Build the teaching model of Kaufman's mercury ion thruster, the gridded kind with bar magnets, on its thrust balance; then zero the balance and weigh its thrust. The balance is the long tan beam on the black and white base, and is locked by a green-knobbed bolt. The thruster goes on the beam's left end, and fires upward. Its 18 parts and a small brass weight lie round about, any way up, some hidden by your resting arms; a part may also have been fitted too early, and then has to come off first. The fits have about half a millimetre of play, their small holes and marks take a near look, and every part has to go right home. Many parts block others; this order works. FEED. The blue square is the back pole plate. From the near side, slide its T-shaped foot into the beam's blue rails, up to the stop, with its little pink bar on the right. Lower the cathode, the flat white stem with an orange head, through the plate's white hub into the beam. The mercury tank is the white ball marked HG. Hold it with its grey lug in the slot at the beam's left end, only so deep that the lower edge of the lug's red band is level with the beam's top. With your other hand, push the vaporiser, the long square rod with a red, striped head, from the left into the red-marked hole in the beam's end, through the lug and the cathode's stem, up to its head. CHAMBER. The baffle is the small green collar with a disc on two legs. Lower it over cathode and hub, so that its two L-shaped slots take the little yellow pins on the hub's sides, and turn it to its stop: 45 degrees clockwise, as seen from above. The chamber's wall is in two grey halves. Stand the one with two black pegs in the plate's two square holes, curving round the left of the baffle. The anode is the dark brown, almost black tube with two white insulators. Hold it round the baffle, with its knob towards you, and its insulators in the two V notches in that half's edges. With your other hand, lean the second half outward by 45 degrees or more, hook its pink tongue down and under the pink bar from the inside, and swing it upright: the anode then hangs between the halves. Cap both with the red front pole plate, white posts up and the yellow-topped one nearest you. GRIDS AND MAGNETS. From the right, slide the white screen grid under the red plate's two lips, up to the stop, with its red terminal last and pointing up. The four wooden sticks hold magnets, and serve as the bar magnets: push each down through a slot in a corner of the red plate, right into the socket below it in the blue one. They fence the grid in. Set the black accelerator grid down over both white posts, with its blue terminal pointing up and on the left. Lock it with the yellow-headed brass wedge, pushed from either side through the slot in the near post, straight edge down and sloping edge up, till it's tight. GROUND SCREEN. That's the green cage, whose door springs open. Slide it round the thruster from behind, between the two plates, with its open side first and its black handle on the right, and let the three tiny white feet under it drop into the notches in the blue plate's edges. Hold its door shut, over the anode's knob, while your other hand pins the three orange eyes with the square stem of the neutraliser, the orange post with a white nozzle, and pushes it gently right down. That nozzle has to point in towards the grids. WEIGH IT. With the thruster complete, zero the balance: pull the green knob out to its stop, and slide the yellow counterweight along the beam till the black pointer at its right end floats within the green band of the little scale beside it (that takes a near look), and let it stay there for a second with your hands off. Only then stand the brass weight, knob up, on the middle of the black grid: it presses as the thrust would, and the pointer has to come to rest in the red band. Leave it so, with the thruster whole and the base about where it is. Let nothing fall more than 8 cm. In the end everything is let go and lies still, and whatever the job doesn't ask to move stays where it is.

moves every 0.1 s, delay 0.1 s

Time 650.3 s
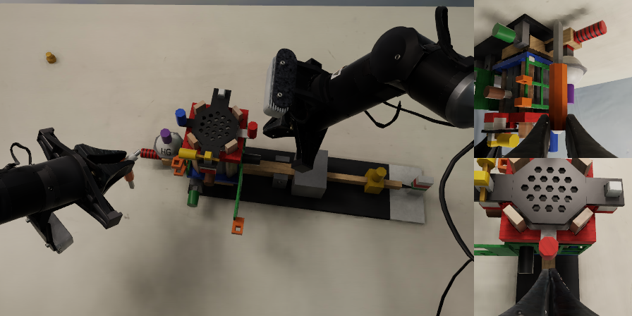C564 R512636330440580510514498599000 L461639318560559554434499575013

R498508499
R498508499
R498506499
R499504499
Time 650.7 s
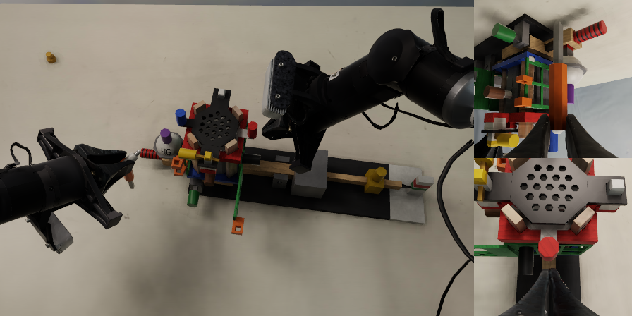C564 R512638330440580510515499599000 L461639318560559554434499575013

hold
hold
hold
hold
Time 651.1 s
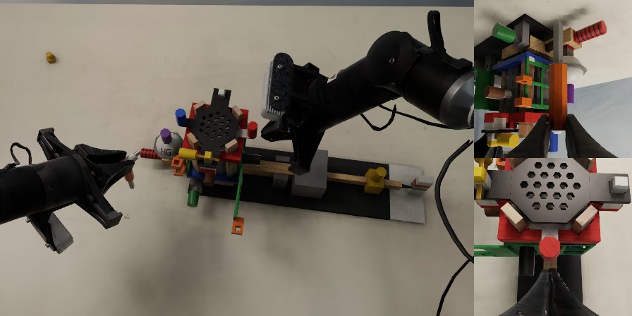C564 R511638329440580509515499599000 L461639318560559554434499575013

hold
R499500500
R498500500
R497500501
R496499501
R495499502
R495497503
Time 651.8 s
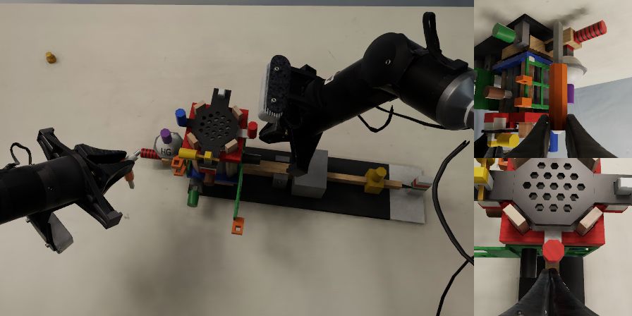C564 R510639329441580508514500599000 L461639318560559554434499575013

R496496504
R497496504
R498496503
R499496503
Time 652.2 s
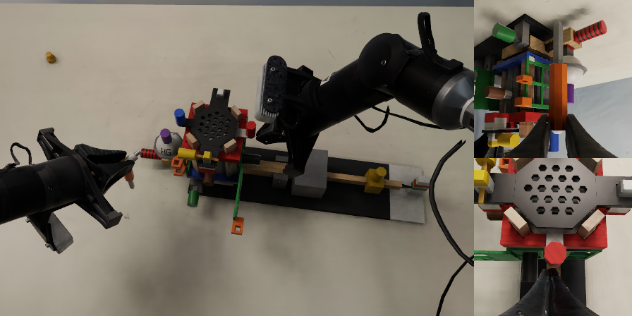C564 R510639329441580508514500599000 L461639318560559554434499575013

R499496503
R499497503
R499497503
R500498502
R500499502
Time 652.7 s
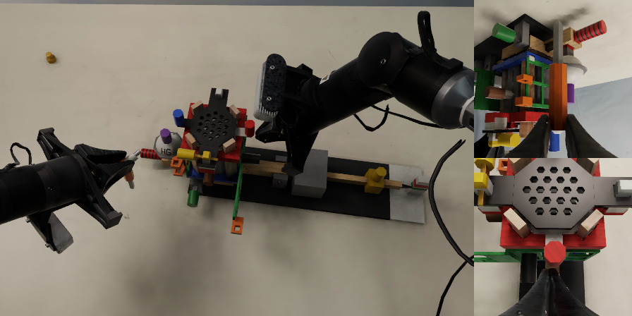C564 R509639329440580509514500599000 L461639318560559554434499575013

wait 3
R501499501
R503499501
R505499500
R508498499
R513495496
R518493493
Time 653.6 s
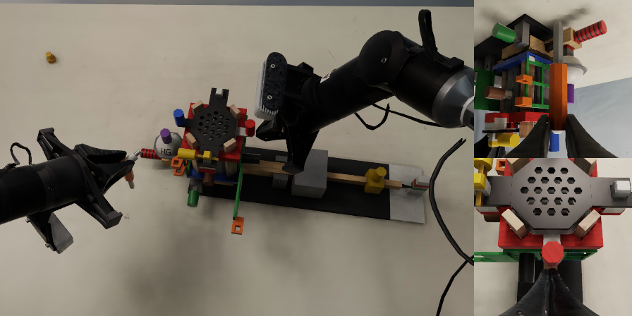C564 R510638330441580510515499599000 L461639318560559554434499575013

R518492489
R517493487
R511497488
R507499490
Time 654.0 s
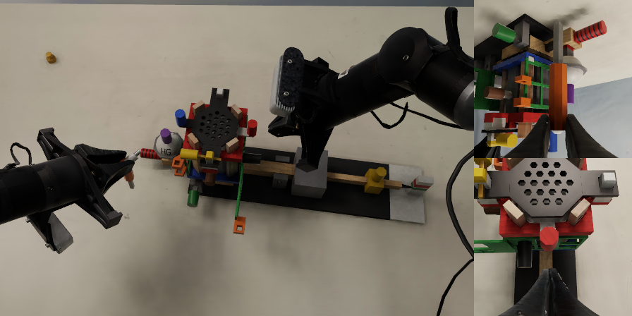C564 R514636330440579512516497599000 L461639318560559554434499575013

R505501491
R505501492
R505501492
R504501492
R503501494
